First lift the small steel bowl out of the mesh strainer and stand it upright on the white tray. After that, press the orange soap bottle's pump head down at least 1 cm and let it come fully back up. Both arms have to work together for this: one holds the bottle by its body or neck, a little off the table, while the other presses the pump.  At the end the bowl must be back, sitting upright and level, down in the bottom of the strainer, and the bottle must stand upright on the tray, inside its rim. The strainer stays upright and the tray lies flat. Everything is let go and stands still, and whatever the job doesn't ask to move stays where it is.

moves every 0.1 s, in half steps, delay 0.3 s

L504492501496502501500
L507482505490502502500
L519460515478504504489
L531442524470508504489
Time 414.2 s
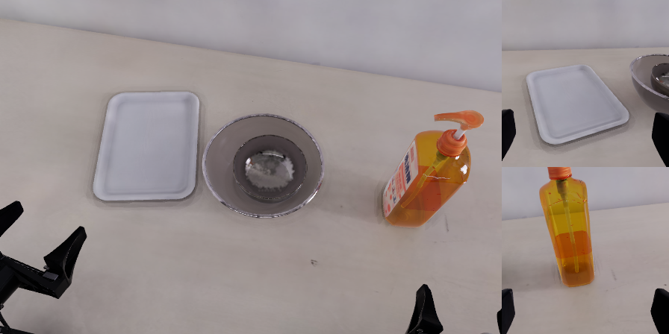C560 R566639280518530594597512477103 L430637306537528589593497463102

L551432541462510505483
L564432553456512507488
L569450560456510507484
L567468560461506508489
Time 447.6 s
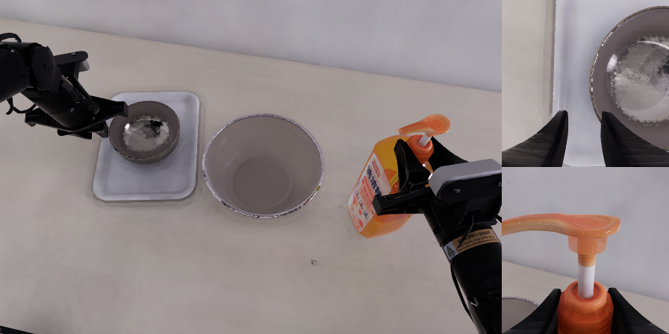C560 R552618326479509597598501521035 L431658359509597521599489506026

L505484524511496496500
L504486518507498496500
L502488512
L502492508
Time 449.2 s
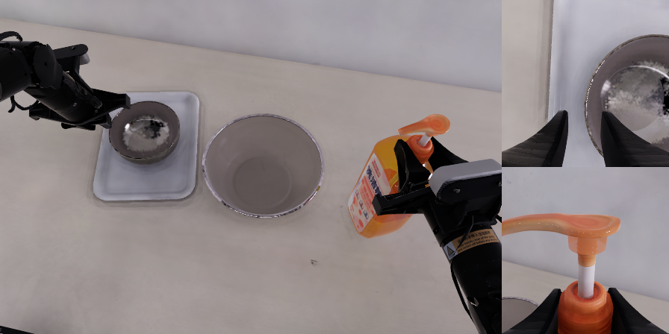C560 R552618326479509597598501521035 L432659364511596527599487507026

L504534499
L503522495498502502493
L503514493498502502493
L502512491
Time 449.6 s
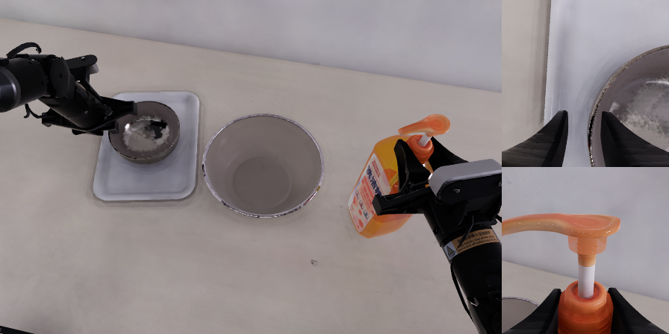C560 R552618326479509597598501521035 L432667367511596527599487508026

L500512490
L500512490
L500512490
L500510492496502501480
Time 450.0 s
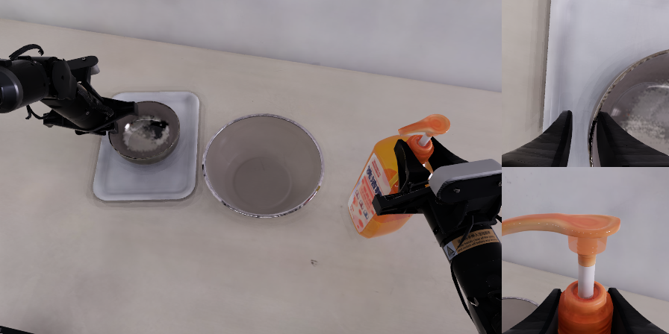C560 R552618326479509597598501521035 L432668368511595528599487508020

L501506494498502500480
L501502496500502500493
hold
hold
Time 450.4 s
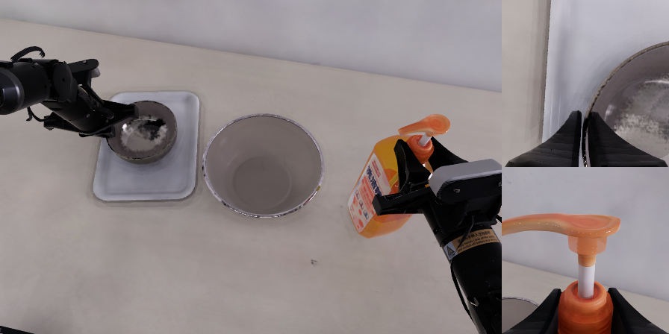C560 R552618326479509597598501521035 L432669367510596527599487508006

hold
L502490498
L504478497
L517448495498506500496
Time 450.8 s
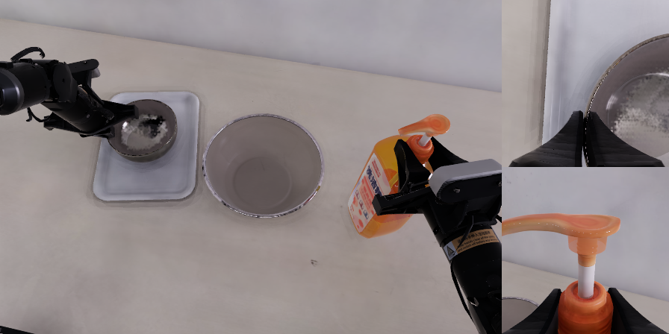C560 R552618326479509597598501521035 L432669367510596527599487508005

L531418492498508500496
L560388492502514500496
L579370498508518498496
L587386499507518496496
L584408493505518497496
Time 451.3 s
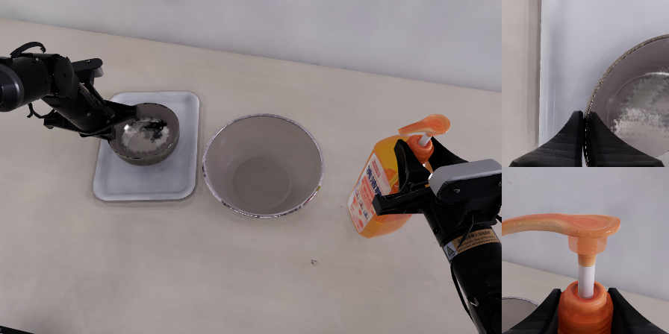C560 R552618326479509597598501521035 L435665364510597522599489504005

L580424490505516497496
L556442495505510497496
L558450496505510497496
L568454495505512497496
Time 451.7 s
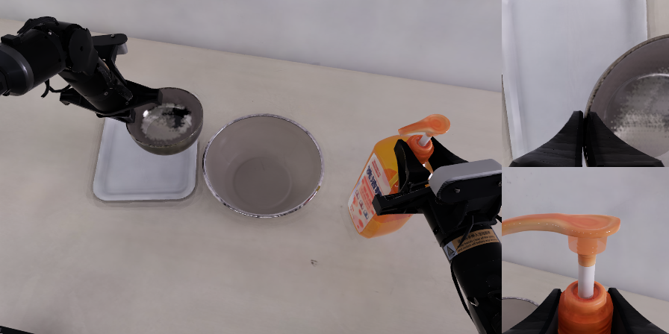C560 R552618326479509597598501521035 L448652363513597522599489491005

L584456491505516497496
L566466495504512497496
L568476493504512497496
L572482492504514497496
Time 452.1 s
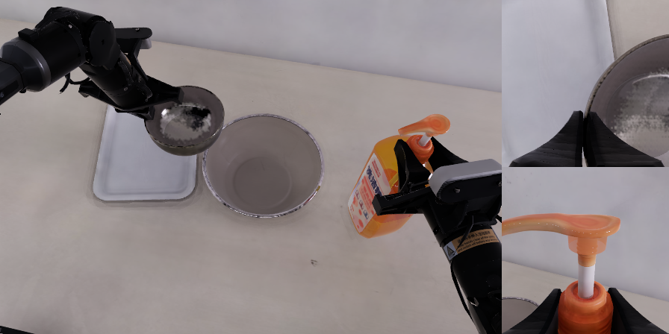C560 R552618326479509597598501521035 L458647361515597521598489483005

L586484491503516495496
L568482495503512495496
L568492493503510495496
L570504492501512496496
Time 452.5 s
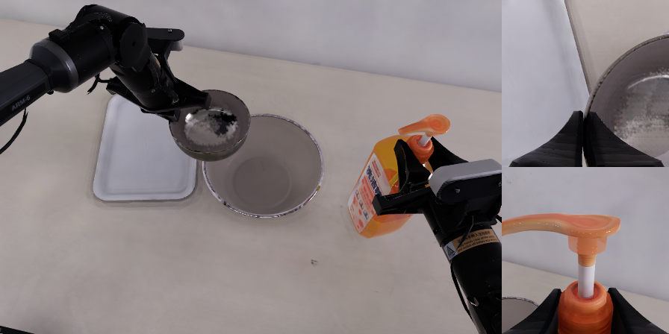C560 R552618326479509597598501521035 L470646358516597520596489473005

L580510490501514496496
L570528494503512495496
L559542498505508495496
L549546502505506493496
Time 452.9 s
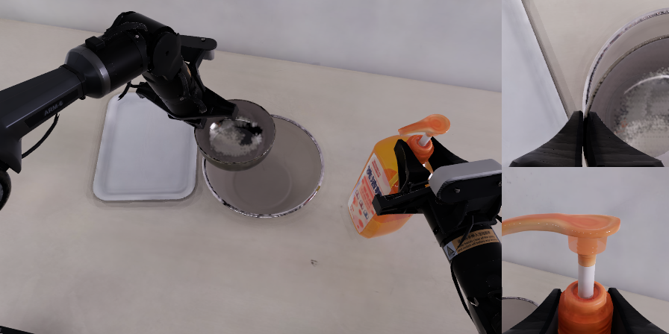C560 R552618326479509597598501521035 L482650356518597517593490464005

L533532504505502493496
L522528506503500495496
L518522507505500493496
L516522507505500493496
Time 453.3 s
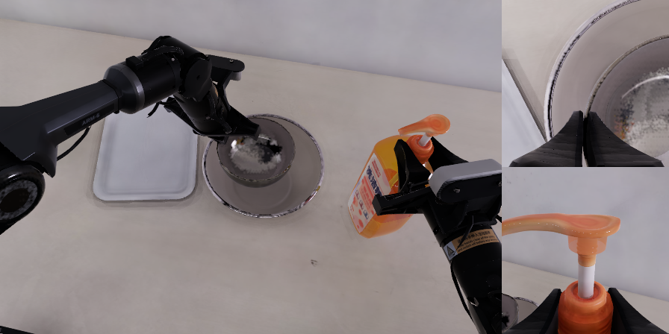C560 R552618326479509597598501521035 L488658354518597516591490459005

L513518505503498495496
L515512505503498495496
L515506505503498493496
L514498507503498493496
